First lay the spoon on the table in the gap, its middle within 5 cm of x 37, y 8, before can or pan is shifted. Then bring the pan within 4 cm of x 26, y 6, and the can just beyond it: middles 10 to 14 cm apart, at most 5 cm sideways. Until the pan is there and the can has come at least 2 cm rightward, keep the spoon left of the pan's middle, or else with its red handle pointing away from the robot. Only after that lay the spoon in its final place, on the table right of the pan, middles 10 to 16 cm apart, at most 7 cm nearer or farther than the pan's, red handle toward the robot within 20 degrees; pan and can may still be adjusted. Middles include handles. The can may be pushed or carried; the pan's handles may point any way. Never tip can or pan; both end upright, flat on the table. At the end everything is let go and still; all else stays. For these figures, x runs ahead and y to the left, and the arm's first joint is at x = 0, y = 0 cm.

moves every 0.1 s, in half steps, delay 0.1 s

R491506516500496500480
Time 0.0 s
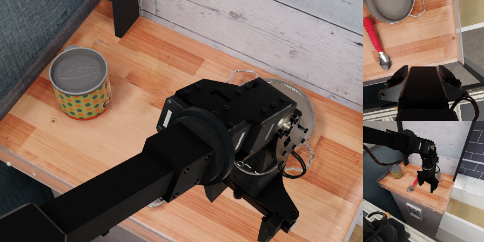C558 R517635307500600499427501568056

R486512535500492500480
R476518555502486500489
R471524567502482500500
R476518557502484500500
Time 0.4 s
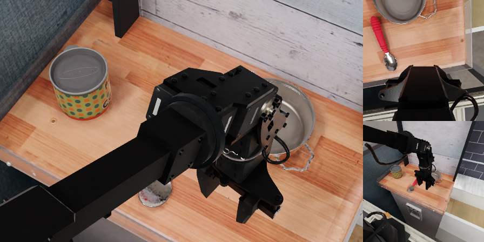C558 R514637313500600498424501565037

R474520557502484500500
R473522563502486500500
R471520561502486500500
R474520551502486500500
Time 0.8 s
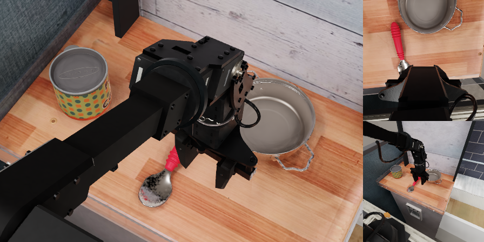C558 R509641323500600498419501558037

R480520545502488500500
R482518539502490500500
R486514535502492500500
R489512528502494500500
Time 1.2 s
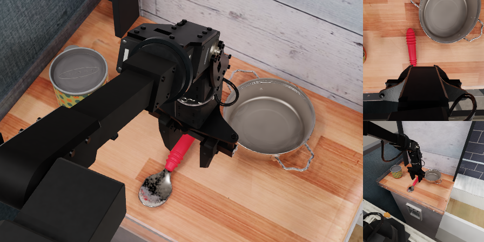C558 R506644329500600498415501553037

R493508520
R495508518502496500500
R495508520502494500500
R493510520
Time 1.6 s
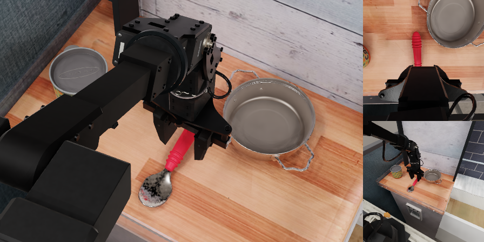C558 R504646333500600498414501551037

R493510520
R493510520502494500500
R495506516
R499504512
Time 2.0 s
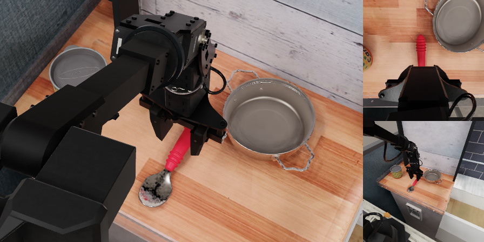C558 R503647335500600498413501550037

R500502510
R500502508
R498500508
R500500508
R500502504
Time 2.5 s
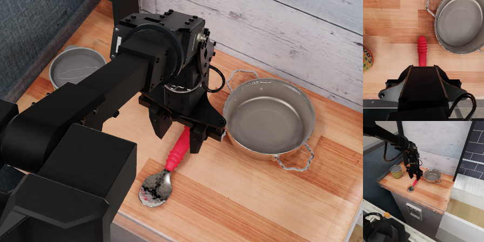C558 R503647336500600498413501549037

hold
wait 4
R500520502
R502540502500502500500
R502550496
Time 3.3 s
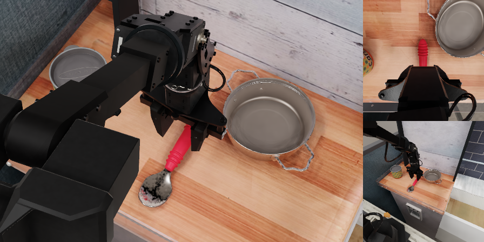C558 R503649337501600500413501549037

R500548494
R500530492498500502463
R500512492498500502463
R500502494498502500478
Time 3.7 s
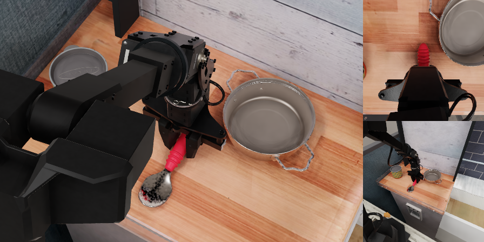C558 R504656338501600501413500549020

R502502496498502500483
R502502494498500500483
R500500494498500500483
R500480496
R500460496
R502432498
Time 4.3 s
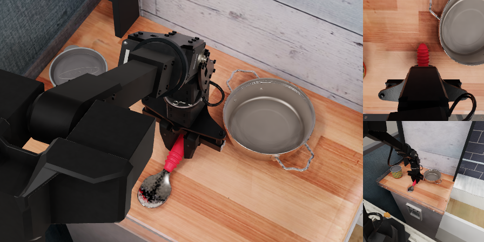C558 R503655337500600499413501549018

R502406500
R504408504
R504420504
R504454502
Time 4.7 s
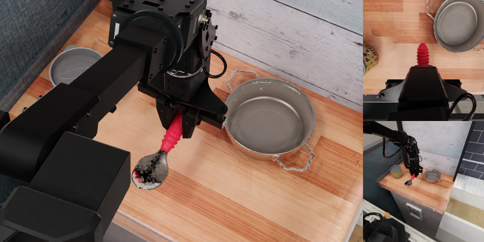C558 R503641336500600498413501550018

R504480504
R502496500
R502496500
R502496498
R502496498
R502496500
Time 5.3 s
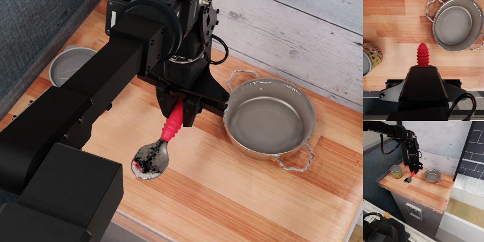C558 R503637337500600499413501550018

hold
hold
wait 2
R503502518500504500490
R508504536500508500490
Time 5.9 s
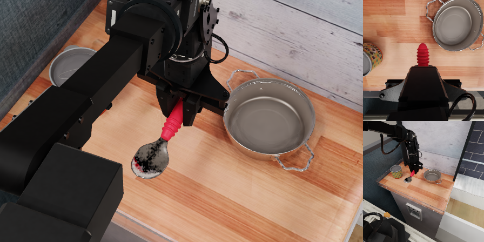C558 R503636337500600499413501550018

R510516554502512500490
R509534560498516502490
R502530548498510500490
R500540544498508500490
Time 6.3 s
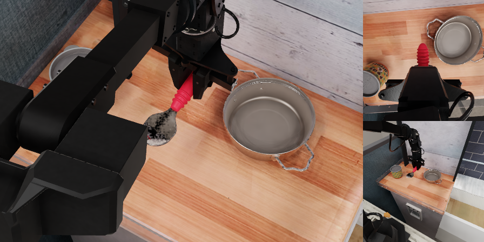C558 R506638347501600501418500558018

R502548544498510500490
R504548542498510500490
R499546528498508500490
R497542518500508500490
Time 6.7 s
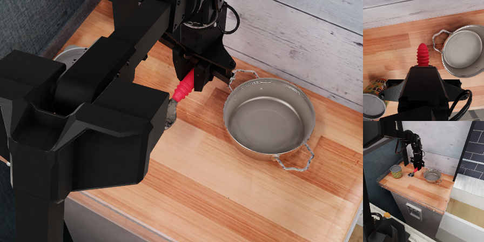C558 R507646354500600498423501564018

R497538512500506500490
R498530510502506500490
R498520510
R496518506
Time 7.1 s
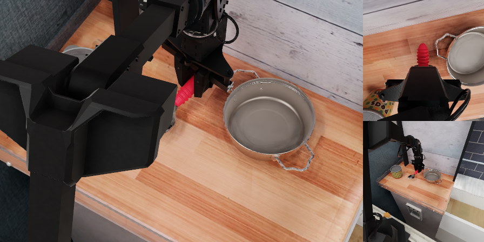C558 R507651356500600498426501567018

R496520504
R496520504
R496522502
R496520502
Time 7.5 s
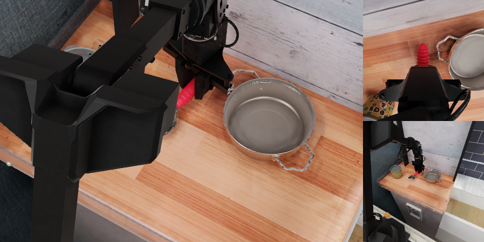C558 R508653357500600499426501567018

R496516502500500500519
R496512502500500500519
R496510502500500500515
R496508502
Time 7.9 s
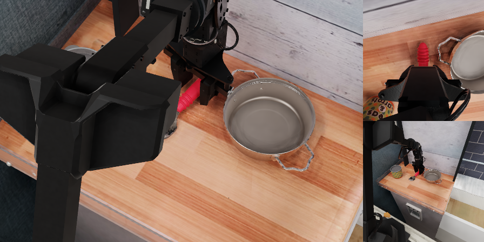C558 R508655357500600499426501567034

R496506502
R496506502
R496506502
R496504502
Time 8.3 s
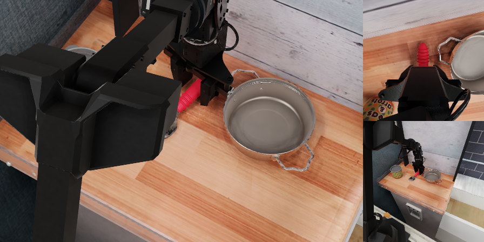C558 R508656357500600500426500567035

R496502502
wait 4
R500482500
R500464500
R504438496
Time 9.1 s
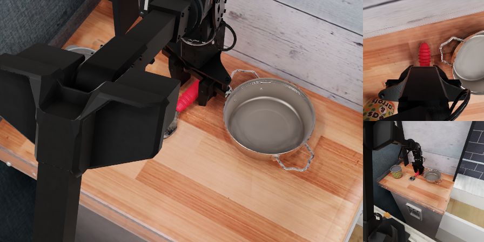C558 R507656358500600500426501567035

R510418492
R533438479502502498511
R554470464502502498511
R558490459500504500506
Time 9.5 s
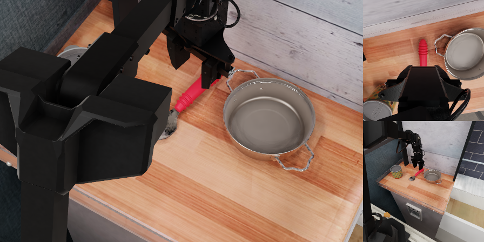C558 R509645356501600500426500567042

R558496457500506500500
R550498460
R547498466
R541498470500504500500
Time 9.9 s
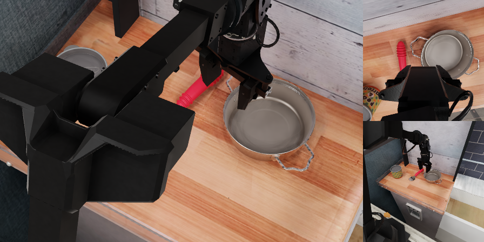C558 R518644349500600499427501568045

R527496481
R523500483
R521500483
R523502483
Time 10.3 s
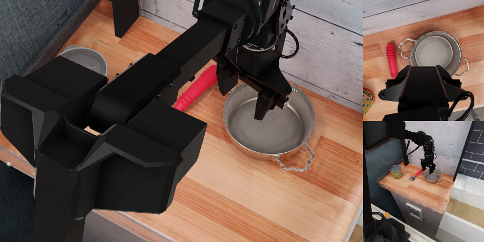C558 R522645346500600499427501569045

R521500485
R521500485500502500500
R519502485
R519502485
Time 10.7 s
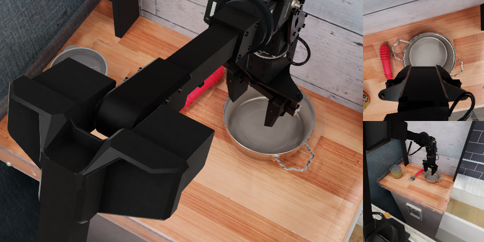C558 R525645344500600499428501569045

R515502487
R510500492
R508500494
R508500494
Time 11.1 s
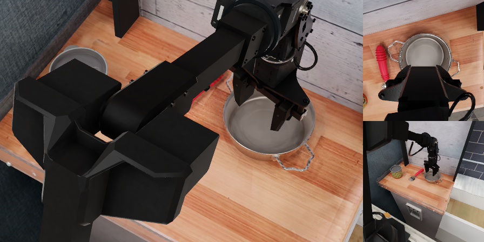C558 R526645343500600499428501569045

R508498494
R508498494
R506500494
R502500496
hold
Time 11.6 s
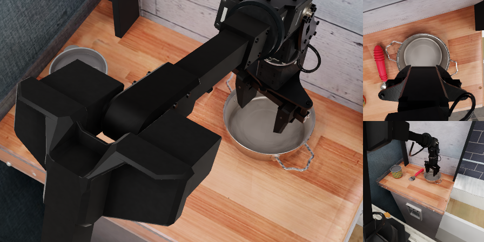C558 R527646342500600499428501570045

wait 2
R500522500500502500500
R498542500
R490544492
R481542485
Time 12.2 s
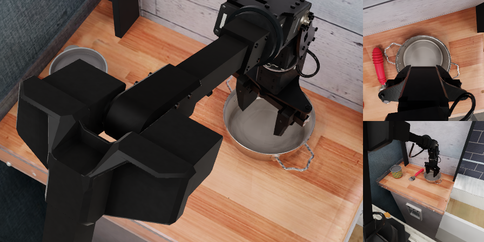C558 R527649343501600501428500570045

R469524473498496500500
R456508466498490500500
R448500456500484500500
R444494456502478500500
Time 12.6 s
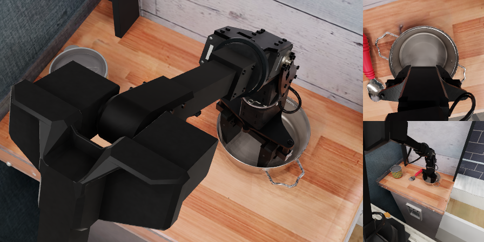C558 R522655335500600499427501568045

R457494470500484500500
R457496472500484500500
R448496462502478500500
R457498468500482500500
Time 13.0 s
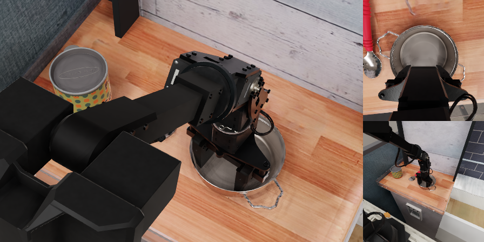C558 R514655327500600499419501559045

R457496472500484500500
R448498462502478500500
R457498470500482500500
R467496479502486500500
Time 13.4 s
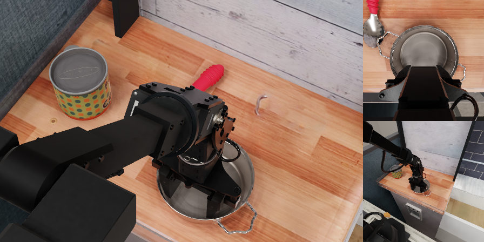C558 R505655319500600498413501549045

R467498479502486500500
R478488493500490500500
R493474514
R499454516
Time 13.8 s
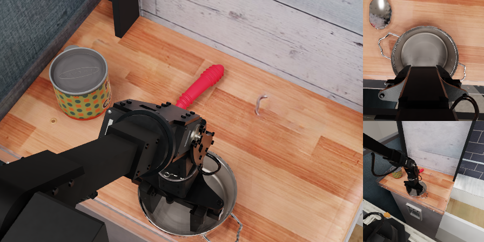C558 R501654316500600499410500544045

R499436514
R497434512
R496440510
R496464506
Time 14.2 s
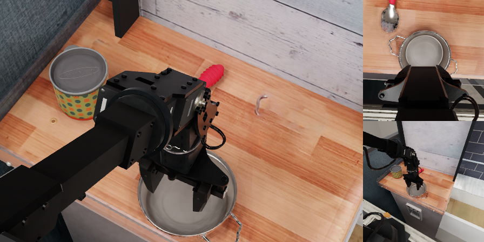C558 R502643317500600498410501544045

R496486506
R494496502
R494496502
R494496502
R494496504
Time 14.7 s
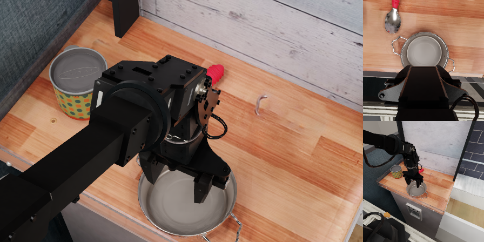C558 R502640318500600499410501544045

R496498504
R496500500
hold
hold
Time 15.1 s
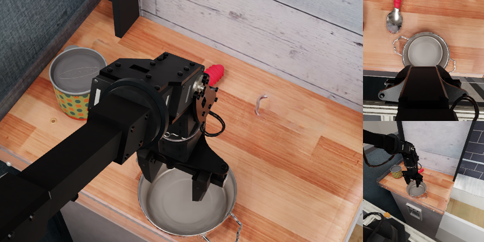C558 R502640318500600499410501543045

hold
R502520506500512500500
R507540512500522500500
R509558514500524500500
R508572510498522500500
R496560508498512500500
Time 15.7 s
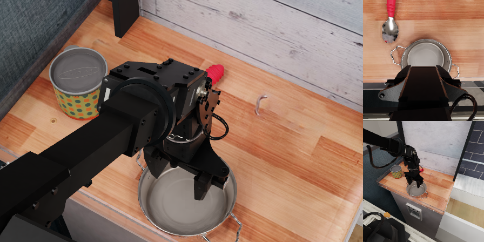C558 R503646321501600501415500553045

R486544507
R479522513
R473510515
R488492507
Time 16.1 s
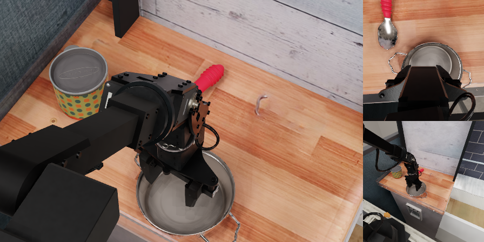C558 R500653323500600500418500557045

R506478498
R510458494
R508440498
R510438502
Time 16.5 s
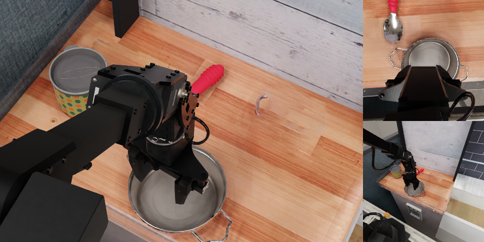C558 R498649323499600497417501556045

R510446502
R510470500
R510490500
R508500496
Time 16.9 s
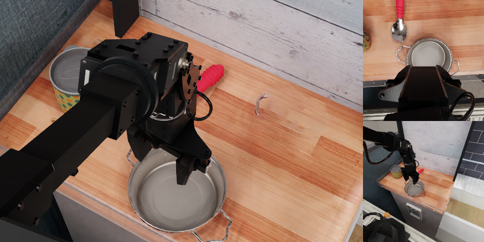C558 R499640323500600499417501556045

R508500496
R508500496
R506500498
hold
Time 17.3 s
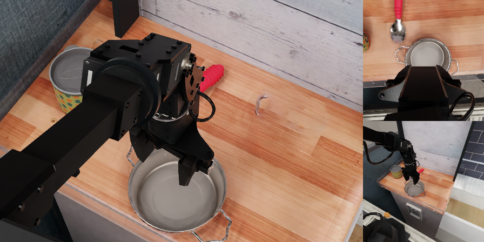C558 R499640323500600499418501557045

hold
hold
hold
R489498513500516500472
R477498527500532500472
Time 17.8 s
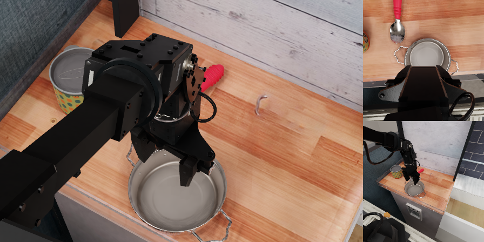C558 R500640323500600499419501559040

R469500533500536500484
R464500536500534500500
R464500536498534500500
R464500536498534500500
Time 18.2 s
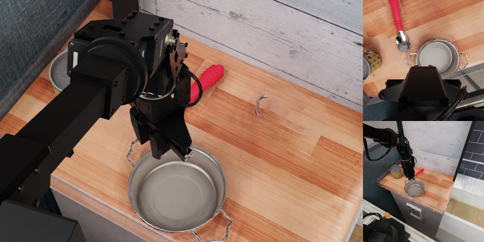C558 R496638328501600501436500577018

R464502536498534500500
R462502536500534502500
R461502534500534500500
R463502534498534500500
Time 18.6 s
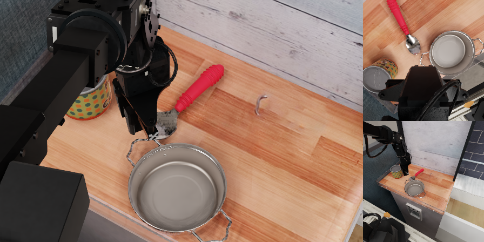C558 R491638335500600501460500592018

R462502536498534500500
R462502536498536500500
R461502534498536500500
R461502534500534500500
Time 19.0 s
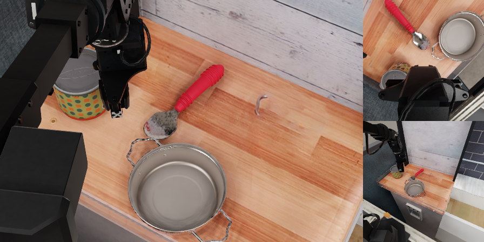C558 R485637342500600500488500599018

R461502534500534500500
R461502532498532500500
R473504521498518500500
R475506517498514500500
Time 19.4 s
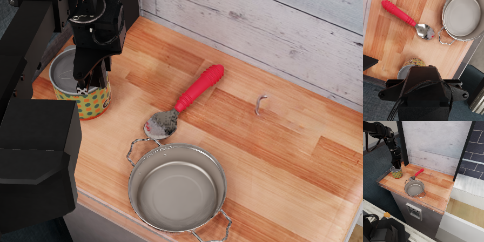C558 R479636349501600500515499599018

R477506517498520500500
R475508519500518500500
R477508515498514500500
R482506509498506500500
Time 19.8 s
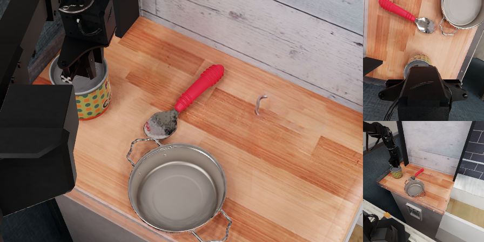C558 R477636353501600500529499596018

R484506509498508500500
R482508509500514500500
R480512509500516500500
R480512511500516502500
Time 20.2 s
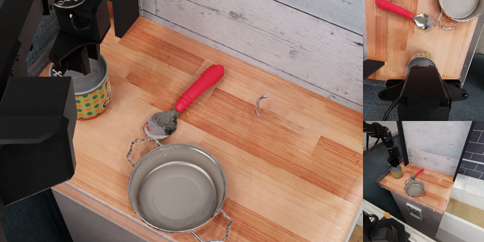C558 R475637354501600500537500593018

R482508509500510502500
R486506505
R488504503
R488504503
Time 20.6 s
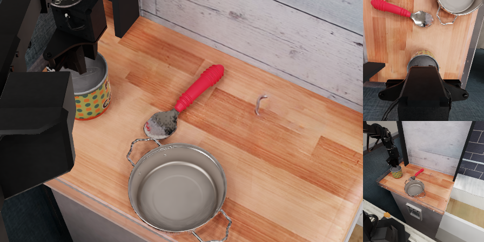C558 R474638355501600500543500590018

R488504503
R492502502
R496502500
hold
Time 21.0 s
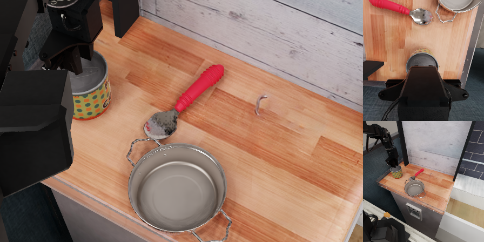C558 R473638355500600499543500590018

hold
R500506498
R500512498
R500512500
R502512500
R502516498
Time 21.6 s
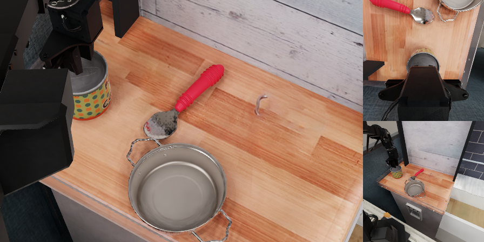C558 R473639356500600500543500590018

R502514498
R502514498
R502516498
R502514498
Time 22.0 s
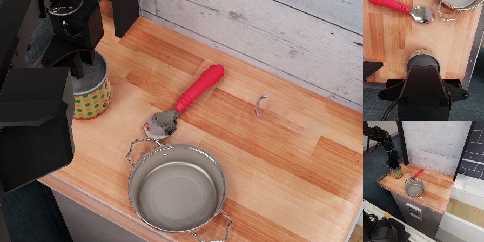C558 R473641356500600500543500590018

R502514500
R502514500
R502514498
R502514498
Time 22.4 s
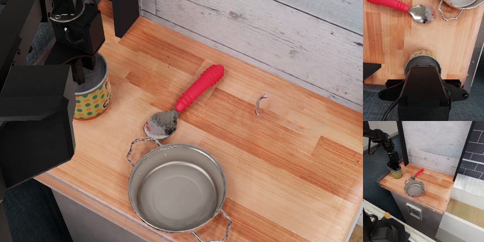C558 R473644356500600500543500590018

R502516500
R502518500
R500500500
R500500500
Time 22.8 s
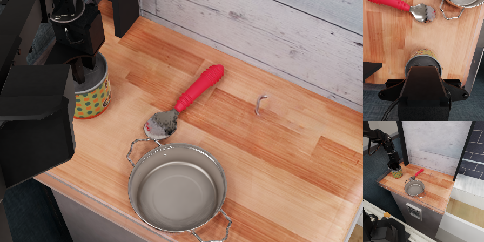C558 R473644356500600502543499590018

R500504500
R502506498
R506506494500500500519
R510502492500500500519
R523502487498500500510
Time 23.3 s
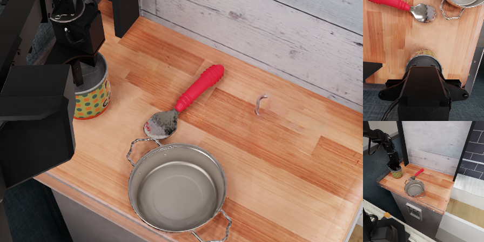C558 R473644356500600502543498590031

R533504483
R541504480
R547502480
R547502480498502498500
